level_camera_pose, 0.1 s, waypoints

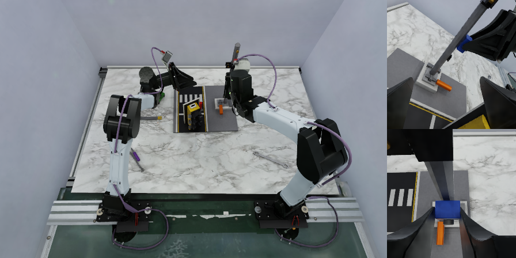R 161 665 588, -2 38 93, 100 1 2, 28. L -4 661 620, 96 -14 26, 14 -57 -81, 85. Camera 840, 0 87 49, 100 0 0
R540666397498538593600501502028 L499665405596486526514443419085

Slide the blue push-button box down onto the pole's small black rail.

R540671397499543590600500501000 L499665405595486527514443419086
